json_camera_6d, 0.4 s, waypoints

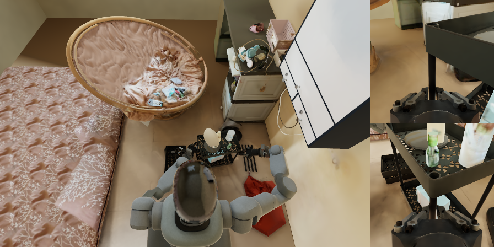R 412 236 1501, -78 13 61, 27 -81 51, 13. L 105 162 1595, 41 -43 80, 88 40 -24, 13. Camera 1654, 0 -53 -85
{"right": {"position": [0.412, 0.236, 1.501], "rotation": [-0.565, -0.566, -0.600, 0.270, -0.815, 0.513], "gripper": 0.013}, "left": {"position": [0.105, 0.162, 1.595], "rotation": [0.215, -0.808, -0.549, 0.885, 0.399, -0.241], "gripper": 0.013}}

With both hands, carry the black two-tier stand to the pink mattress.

{"right": {"position": [0.394, 0.203, 1.438], "rotation": [-0.564, -0.566, -0.602, 0.270, -0.815, 0.513], "gripper": 0.000}, "left": {"position": [0.090, 0.129, 1.532], "rotation": [0.213, -0.807, -0.550, 0.884, 0.399, -0.243], "gripper": 0.000}}
